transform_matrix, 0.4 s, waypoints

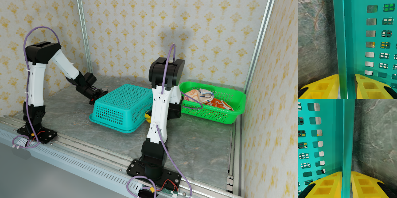R 307 -146 23, 14 87 -48, -5 -48 -88, 12. L 325 125 31, 9 -87 -49, 3 -49 87, 20. Camera -447 -476 596, 80 34 -49, 39 -92 0
right matrix: 0.990 -0.051 0.135 0.307 -0.143 -0.478 0.867 -0.146 0.021 -0.877 -0.480 0.023; gripper: 0.012
left matrix: 0.995 0.026 0.092 0.325 0.093 -0.490 -0.867 0.125 0.022 0.871 -0.490 0.031; gripper: 0.020

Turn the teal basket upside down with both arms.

right matrix: 0.991 -0.024 0.135 0.309 -0.127 -0.529 0.839 -0.147 0.051 -0.848 -0.527 0.023; gripper: 0.026
left matrix: 0.999 0.032 0.043 0.311 0.053 -0.526 -0.849 0.122 -0.004 0.850 -0.527 0.022; gripper: 0.012
